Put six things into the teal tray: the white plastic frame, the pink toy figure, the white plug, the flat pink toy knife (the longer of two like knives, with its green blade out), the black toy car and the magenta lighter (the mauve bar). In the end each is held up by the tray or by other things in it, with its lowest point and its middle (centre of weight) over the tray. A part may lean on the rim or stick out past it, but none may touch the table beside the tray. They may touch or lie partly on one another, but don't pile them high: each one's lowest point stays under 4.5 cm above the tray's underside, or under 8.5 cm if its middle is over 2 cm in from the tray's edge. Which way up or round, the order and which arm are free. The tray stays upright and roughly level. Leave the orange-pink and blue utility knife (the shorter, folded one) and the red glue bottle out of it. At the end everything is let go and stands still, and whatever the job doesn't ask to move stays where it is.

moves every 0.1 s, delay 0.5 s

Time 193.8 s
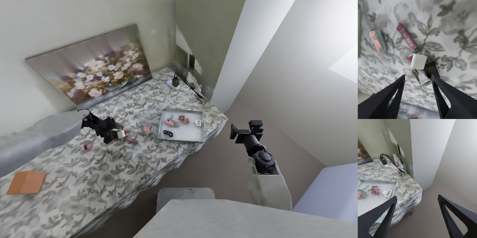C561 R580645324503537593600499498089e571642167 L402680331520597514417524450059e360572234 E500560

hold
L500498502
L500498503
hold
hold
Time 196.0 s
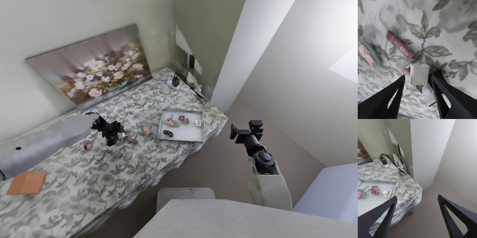C561 R580645324503537593600499498089e571642167 L405690331522597509409524465059e364579239 E500560

L501502501500499500460
L500500501501499500460
L499500501501499500460
L499500501501499500460
L498500501500499500460
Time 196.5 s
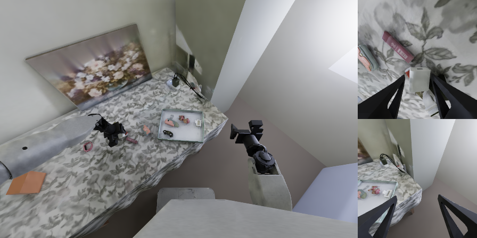C561 R580645324503537593600499498089e571642167 L406694331523597509409524466059e365581240 E500560

L499500500500499500460
hold
hold
hold
hold
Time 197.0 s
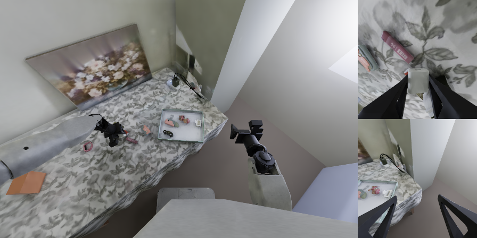C561 R580645324503537593600499498089e571642167 L406694331522597509409524465042e365581240 E500560

L500491500
L500482500
L501470501
L499461500
L510453504501501501490
L523449506501502502490
L547463504500504502490
L562478504500504503490
L574491504499505502490
